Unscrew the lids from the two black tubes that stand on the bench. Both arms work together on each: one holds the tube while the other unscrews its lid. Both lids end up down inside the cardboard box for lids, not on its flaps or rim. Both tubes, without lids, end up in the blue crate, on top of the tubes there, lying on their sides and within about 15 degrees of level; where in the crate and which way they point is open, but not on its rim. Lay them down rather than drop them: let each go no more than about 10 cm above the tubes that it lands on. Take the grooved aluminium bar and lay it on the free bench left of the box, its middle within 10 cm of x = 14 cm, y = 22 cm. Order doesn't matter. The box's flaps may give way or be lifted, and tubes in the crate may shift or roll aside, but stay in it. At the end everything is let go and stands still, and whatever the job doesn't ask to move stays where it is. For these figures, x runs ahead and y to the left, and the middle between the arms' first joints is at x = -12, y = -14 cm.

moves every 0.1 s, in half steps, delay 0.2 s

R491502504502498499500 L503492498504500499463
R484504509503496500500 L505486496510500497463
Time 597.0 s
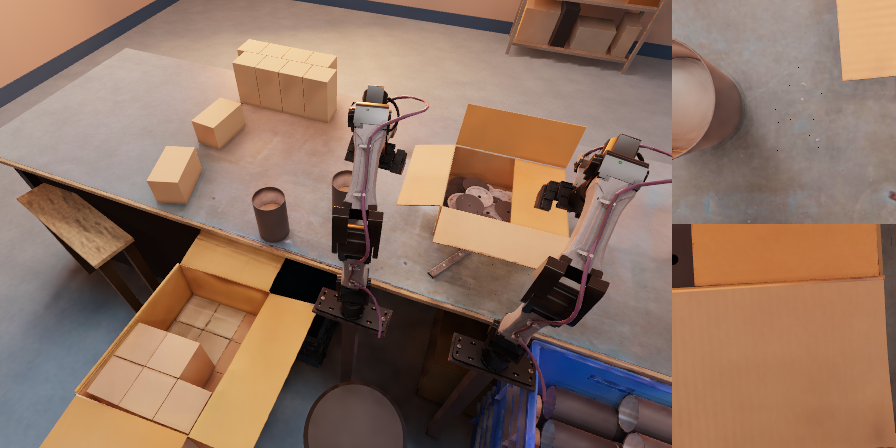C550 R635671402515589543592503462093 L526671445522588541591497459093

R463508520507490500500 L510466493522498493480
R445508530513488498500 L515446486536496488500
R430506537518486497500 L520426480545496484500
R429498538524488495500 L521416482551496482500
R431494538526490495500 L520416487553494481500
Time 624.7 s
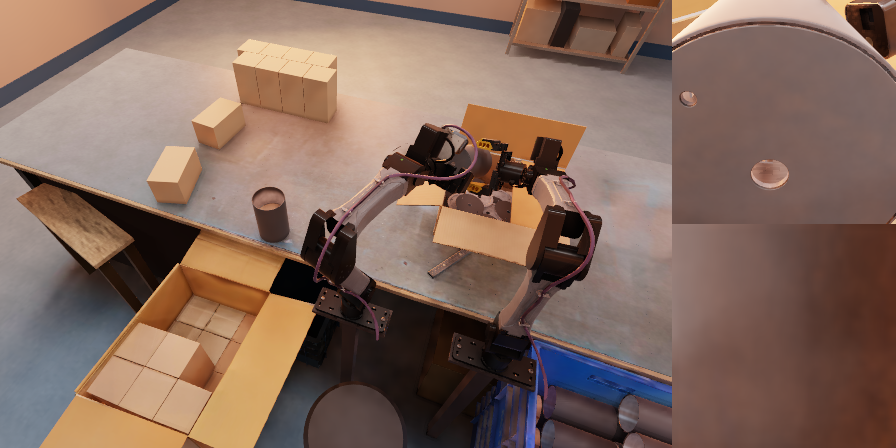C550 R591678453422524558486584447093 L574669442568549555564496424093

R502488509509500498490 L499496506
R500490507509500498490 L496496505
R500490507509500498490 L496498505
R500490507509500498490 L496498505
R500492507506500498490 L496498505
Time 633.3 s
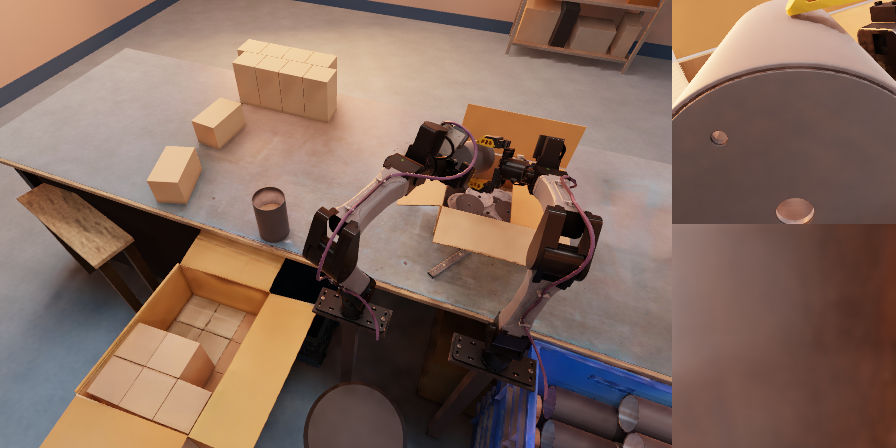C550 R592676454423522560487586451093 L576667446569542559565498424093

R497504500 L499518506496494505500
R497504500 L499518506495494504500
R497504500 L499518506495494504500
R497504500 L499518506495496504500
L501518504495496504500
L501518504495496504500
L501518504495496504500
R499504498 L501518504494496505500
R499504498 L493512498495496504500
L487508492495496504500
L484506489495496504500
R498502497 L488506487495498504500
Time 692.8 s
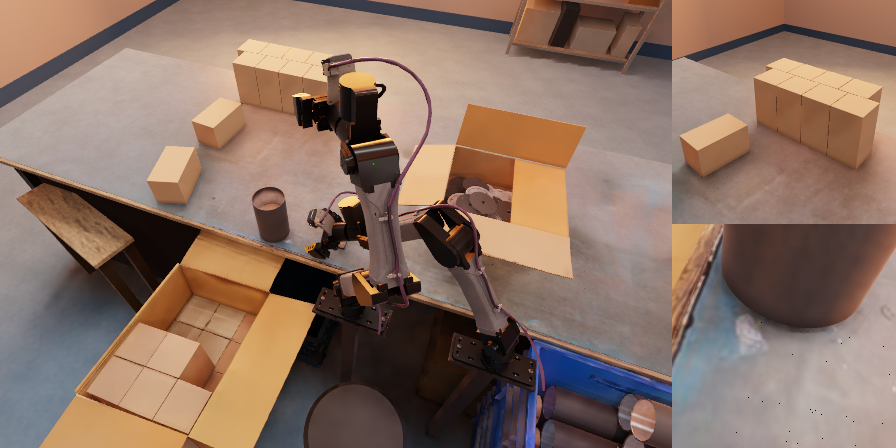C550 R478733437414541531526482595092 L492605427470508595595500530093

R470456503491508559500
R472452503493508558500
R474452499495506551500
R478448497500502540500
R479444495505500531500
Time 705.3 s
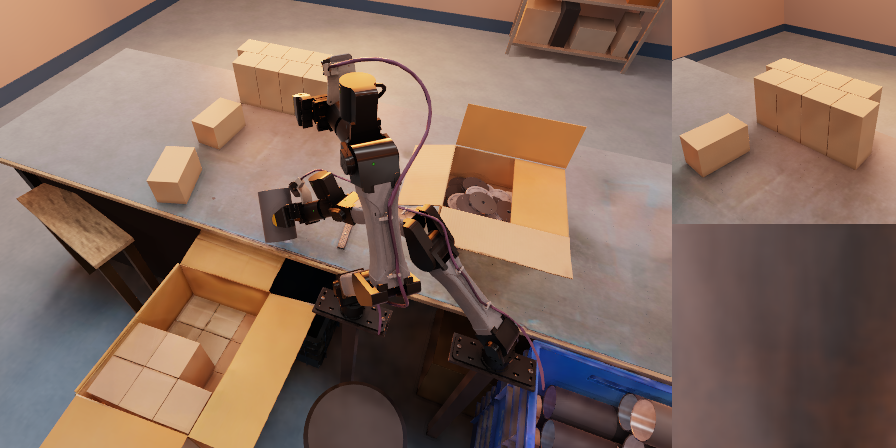C550 R459719441413548516546562564092 L492605427470508595595500530093

R524270482497498537490
R520298483499496533490
R539286466483498530490
R551270455474498529490
R545288459483498528490
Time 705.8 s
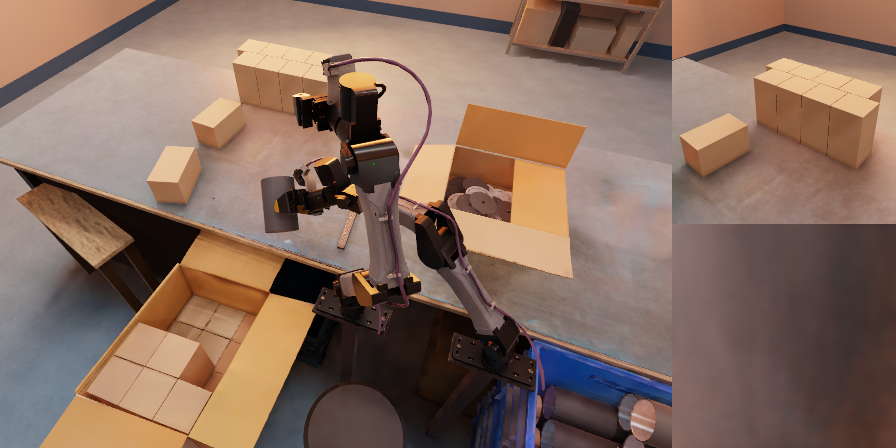C550 R463706439412547512545572553092 L492605427470508595595500530093

R549282451481498529490
R550292446480498527490
R555308440475498523490
R550324443479498523490
R539346456488496524490
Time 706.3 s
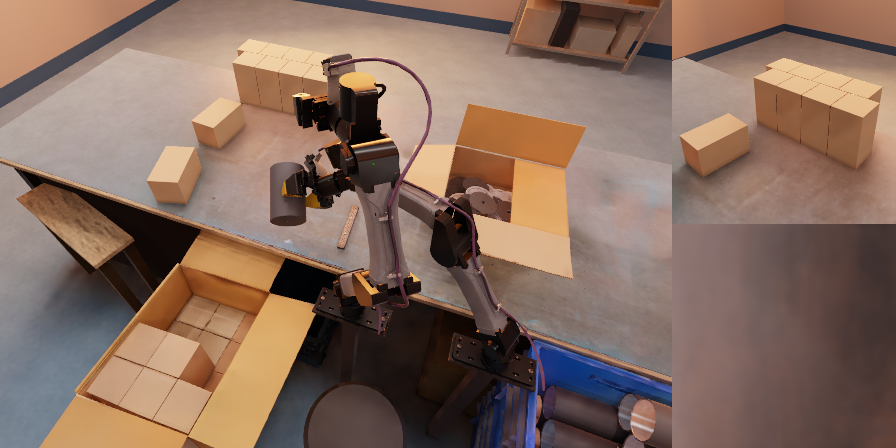C550 R471688432413548505547582532092 L492605427470508595595500530093

R526368468499496526490
R515382476508494524490
R511392482512494523490
R510392483515492524490
R508388484516492525490
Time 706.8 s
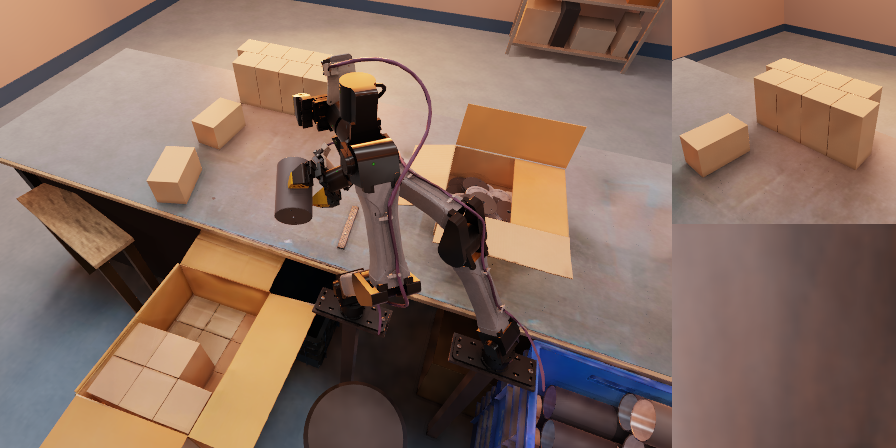C550 R475682428413550501549585520092 L492605427470508595595500530093

R506386485517492527490
R505386486519492529490
R506388488519492529490
R506388488519492529490
R506388488520492527490
R506388488520492527490
R510416490520492527490
R517444492520494527490
R525442497517494527490
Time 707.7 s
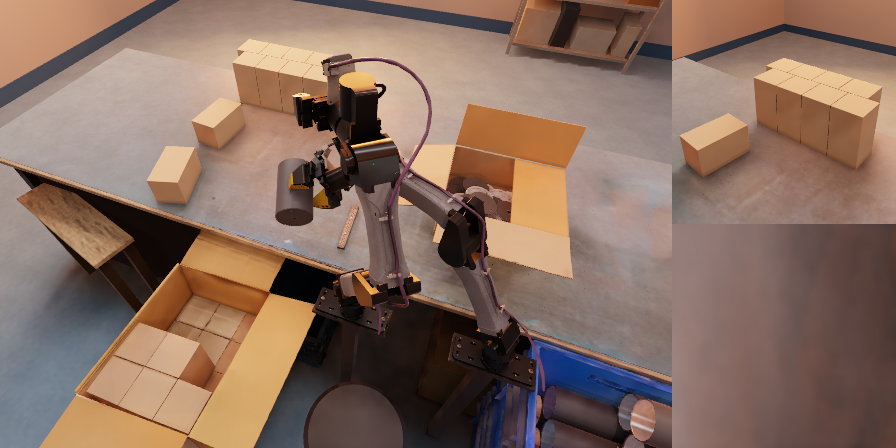C550 R476682428413550501549585519092 L492605427470508595595500530093

R527420503517496530490
R539386516518500534490
R557368520517504537490
R574364520512506536490
R554368510516502535490
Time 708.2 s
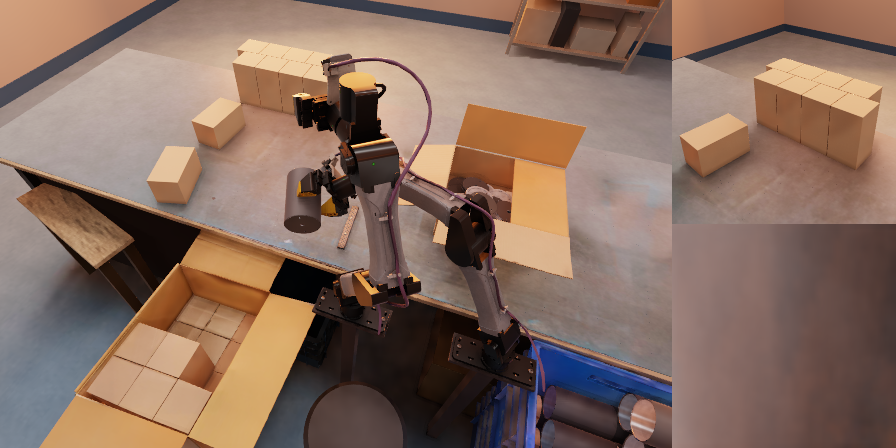C550 R482690429415552501552584513092 L492605427470508595595500530093

R553376508515502534490
R555390504511502532490 L508508501500506500500
R570398503505502531490 L515514504497510500500
R578400504505504531490 L534530509494520499500
R586396511507508530490 L552544516490530500500
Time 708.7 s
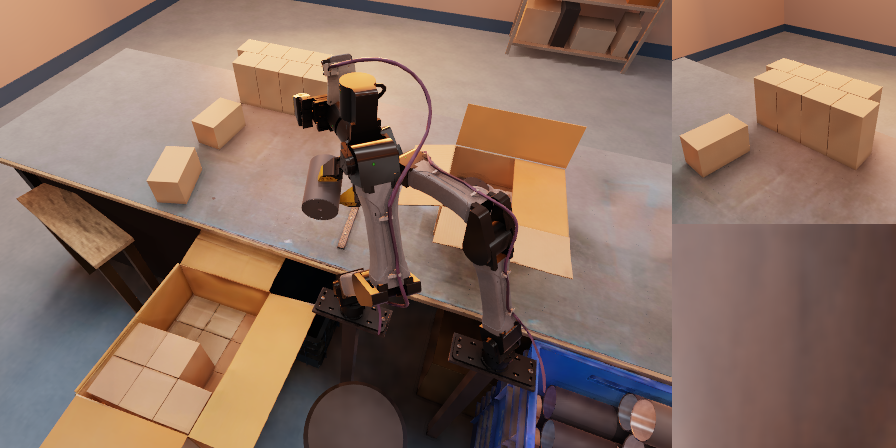C550 R495684435413549507549587504092 L492605426471508595596500529093

R586396509507510530490 L567560523487538500500
R580396503508508531490 L570560520487540502500
R578402497508506531490 L573560518488540504500
R576408498509506528490 L572556516490538503500
R577412500509506528490 L572554516490538503500
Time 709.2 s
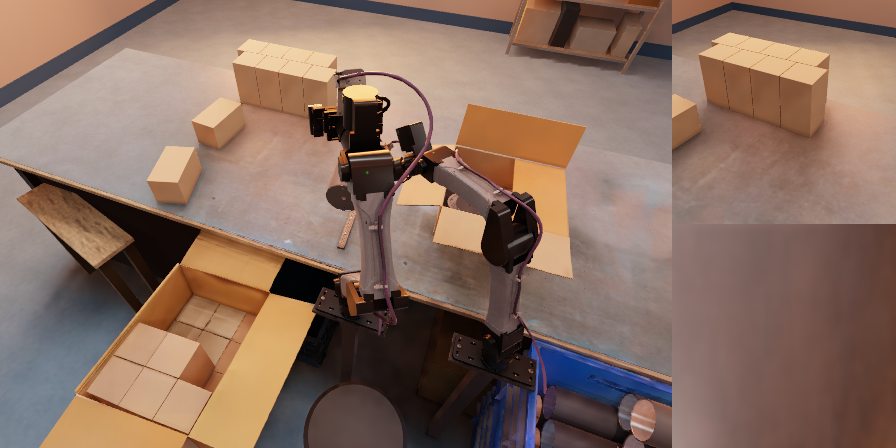C550 R513682441413546515545588487092 L502615428489516598599501511093

R579414499509506528490 L566552516492534503500
R579418496509506528490 L565550517494532502500
R580420493510508527490 L566548516495534504500
R578420492510508527490 L566544516497532502500
R577422493510508527490 L569542516497532502500
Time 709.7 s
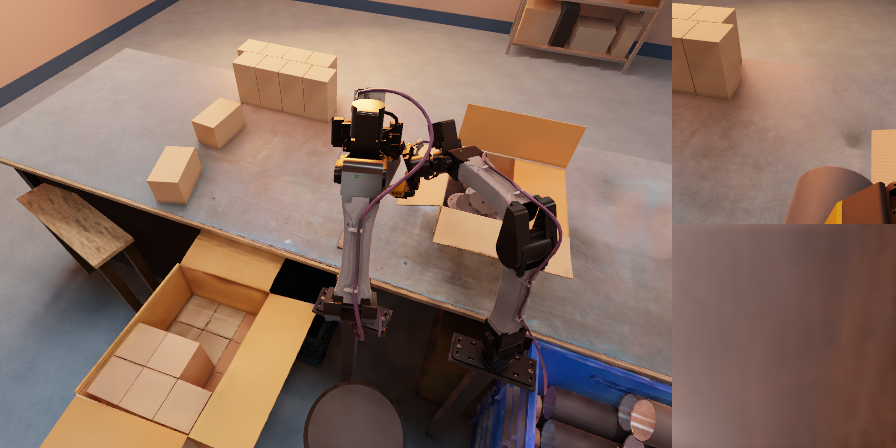C550 R533679445413543525536589471092 L518629431517527595598501482093

R576424491512508526490 L574544512497534502500
R576428491511508524490 L574542512497532500500
R576432488511508524490 L573542511497530500500
R574434490511508524490 L576540508497532500500
R575438487509508523490 L576540508497530500500
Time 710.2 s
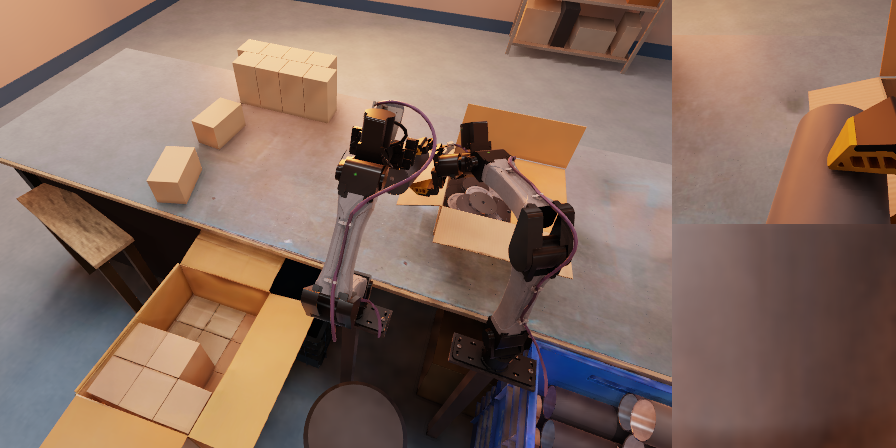C550 R551678449415539535524588459092 L531641433535535587592501462093

R573442488509508523490 L579542509496530498500
R572444486509508523490 L583544511496530498500
R572448484509508523490 L586546511495530496500
R571452485508508521490 L588548515493530498500
R569456486510508520490 L589550516493530498500
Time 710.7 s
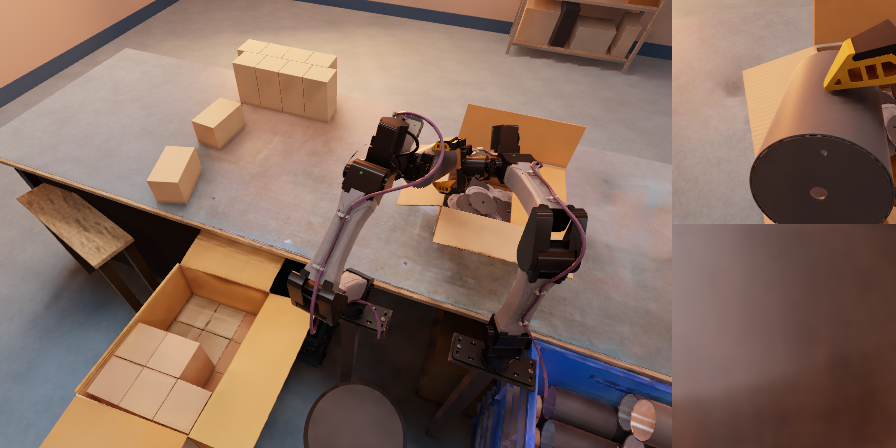C550 R568679451419537545511585449092 L542649433548540578585500447093

R565462487510508520490 L590548518493528498500
R562472486507506520490 L589548516493528498500
R553480488507504520490 L588544517495528496500
R544484489507502520490 L580538518496526495500
R527488490508498517490 L566530516499522496500
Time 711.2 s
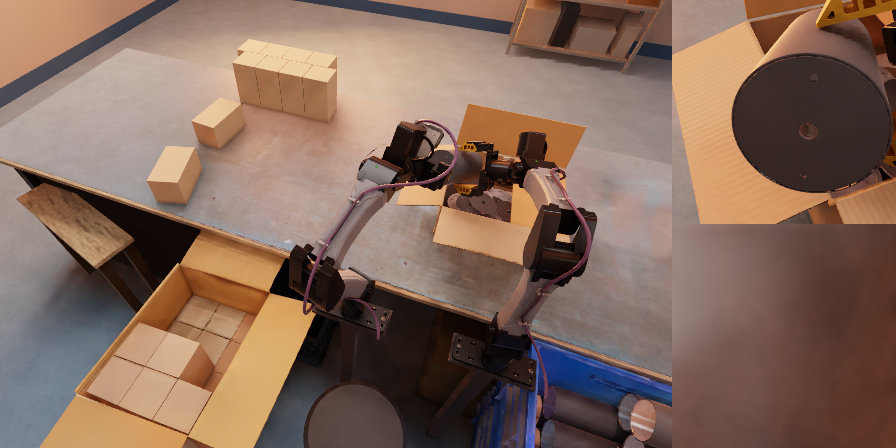C550 R587681453425535556494581441092 L558662437560547565574497433093

R510488490509494516490 L558520514501520494500
R501484492512490513490 L552516514502518496500
R497484492511490512490 L550518513500516497500
R497484492513490510490 L543520511502514499500
R497486492513490510490 L538518507502514499500
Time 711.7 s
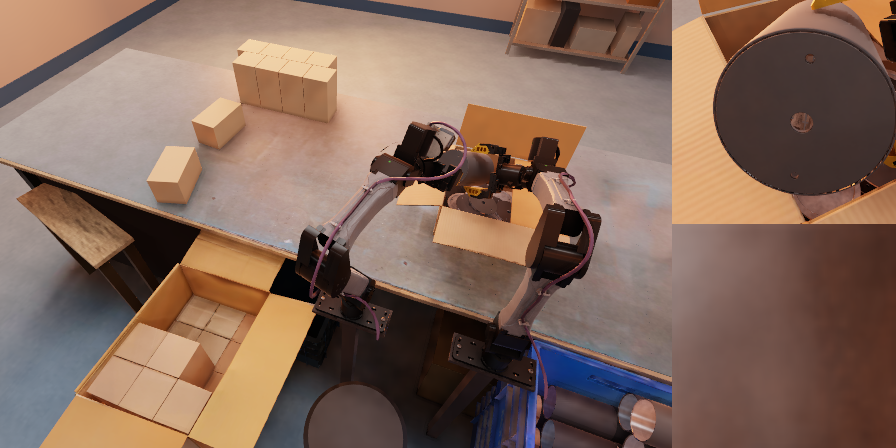C550 R592683453427534558488578439092 L566666440565549559569495428093

R497486492513490510490 L534516505502512499500
R494486492513488510490 L534516505502512499500
R492484493513488510490 L532520506500512500500
R492484493514488509490 L532520506500512500500
R492484493514488509490 L528520504500512500500
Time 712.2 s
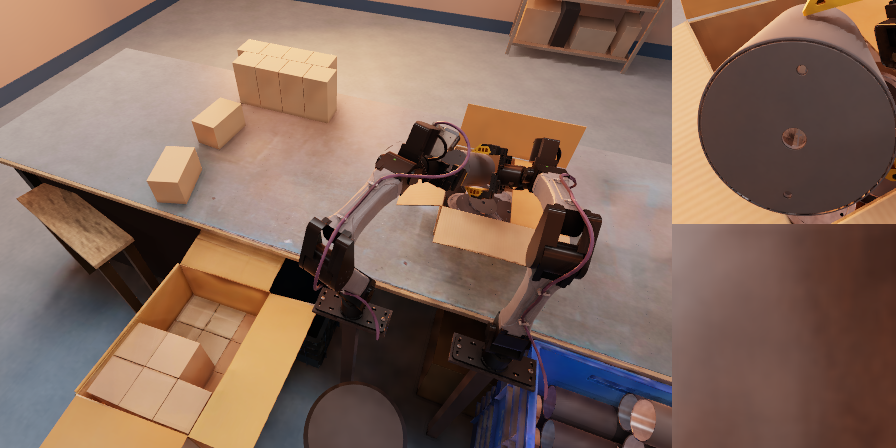C550 R593683453427534559487578439092 L570667442567548557567495426093

R492484493513488508490 L524516502500510500500
R491484492512488509490 L520512500500510500500
R491484492512488509490 L520512500500508500500
R491484492512488509490 L517512500500508500500
R491484492512488509490 L517510500502508499500
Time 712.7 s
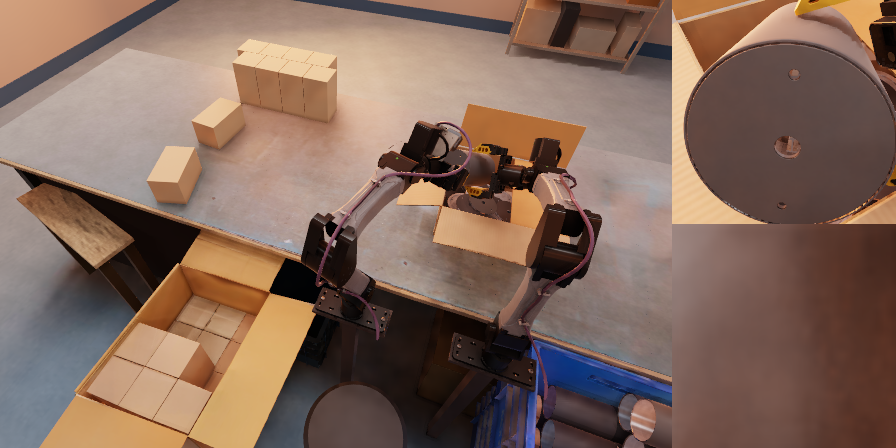C550 R593683453427534559487578439092 L571668443567549555566495425093

R491484492512488509490 L517510500502508499500
R491484492512488509490 L517510500502508499500
R491484492512488509490 L514512499500506500500
R492486493512488509490 L514512499500506500500
R494488495510490507490 L514512499500506500500
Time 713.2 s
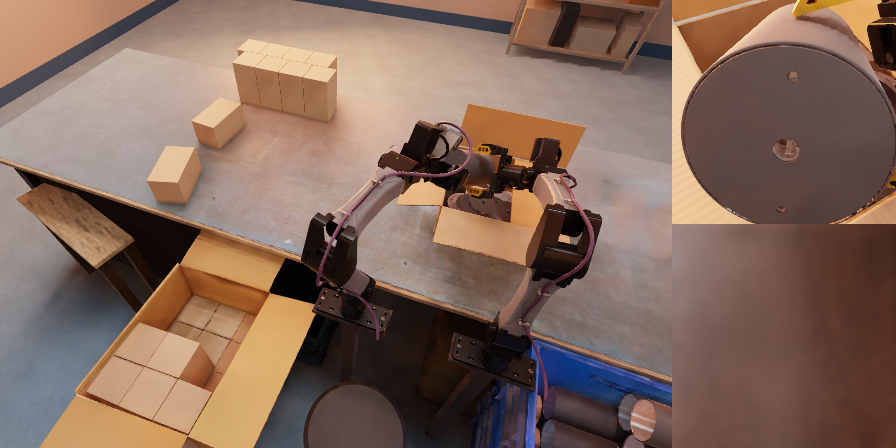C550 R593683453426533559486578439092 L571668443568549555565495424093

R494492495506492505490 L514512499500506500500
R495496496505494504490 L514512499500506500500
R495498496 L514512499500506500500
R495498496 L514512499500506500500
R495500496 L512510499
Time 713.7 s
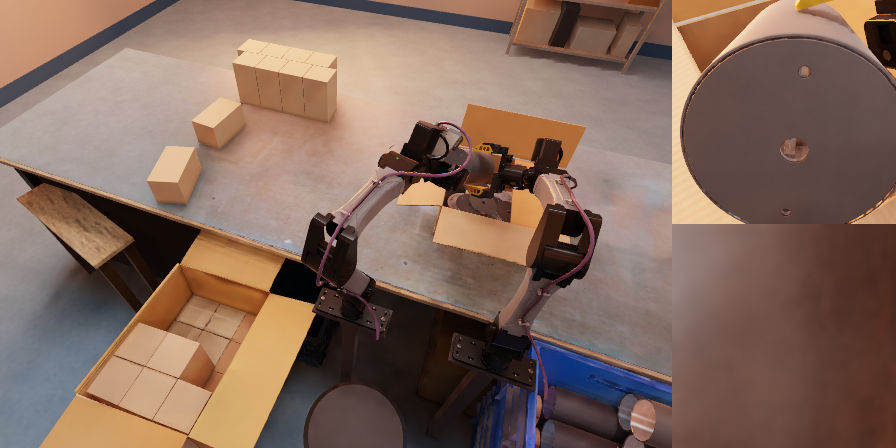C550 R592682453424529558486580442092 L572668443568548555565495424093

R495498496 L509504498
R495498496 L506500498
R495498496 L503500498
R495498496
R495498496
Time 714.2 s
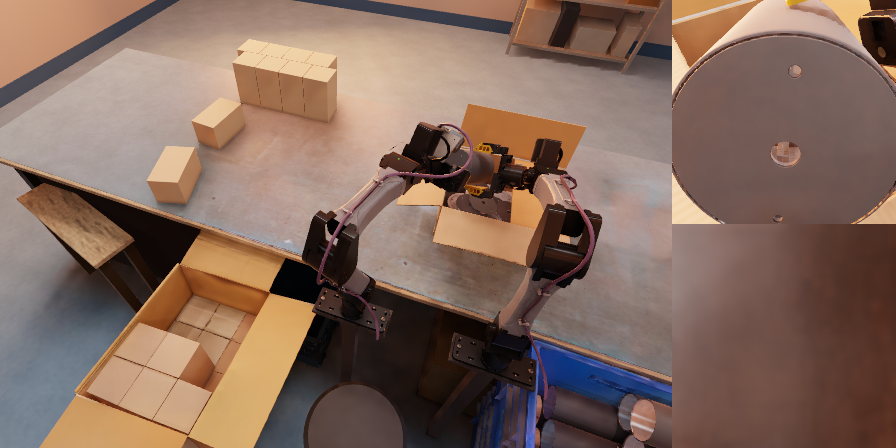C550 R592682453424529558486580442092 L573670443569548554564495423093

R496498498
hold
hold
hold
hold
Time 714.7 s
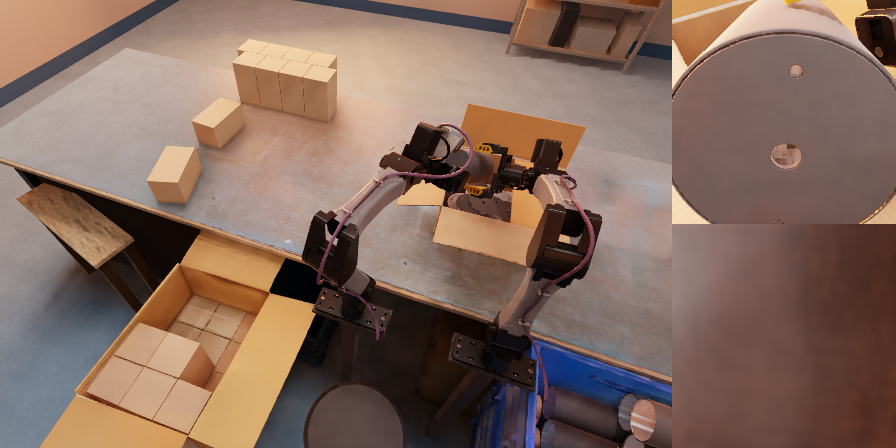C550 R592681452423528557486581443092 L573670443569549553563495423093

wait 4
L506504505
L510506510497502500500
L515510514
L514510515
L511504514
L510498513
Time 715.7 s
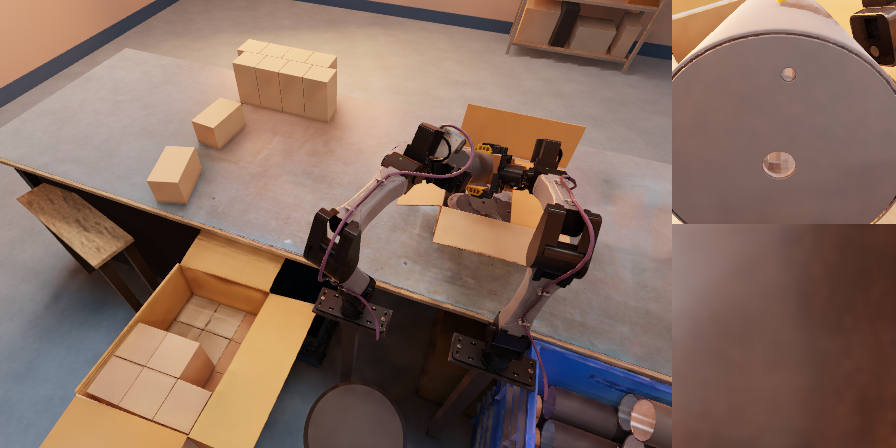C550 R592681452422528557486581442092 L575672443570549552562494422093

L511500514
L510500513
L507500510
L505496506
L504496505
